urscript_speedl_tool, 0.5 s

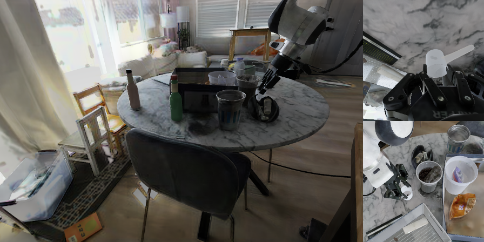R 362 293 793, -43 90 9, -22 0 -98, 47. Camera 338, -2 49 87, 100 5 0

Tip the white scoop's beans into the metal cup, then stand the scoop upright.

speedl(in_tool([-0.038, 0.001, -0.083, 0.00, 0.00, 0.00]), a=5)
rq_move(236)
